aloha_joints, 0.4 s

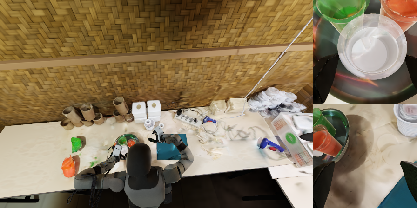R joints -47 -46 13 -15 87 67 -7, 300 -50 141, 42 66 -62, 60 -72 -36, 78. L joints 37 102 4 -38 -82 -2 17, 221 191 78, 65 -27 -71, -38 -93 0, 80. Camera -115 -58 1088, 61 -4 -79, -7 -100 -1
[0.648, 1.784, 0.062, -0.670, -1.424, -0.027, 0.292, 0.98, -0.824, -0.805, 0.228, -0.266, 1.516, 1.164, -0.117, 0.96]

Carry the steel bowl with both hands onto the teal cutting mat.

[0.796, 1.571, 0.491, -0.762, -1.453, 0.238, 0.255, 1.00, -0.859, -0.713, 0.274, -0.196, 1.484, 1.130, -0.123, 0.76]
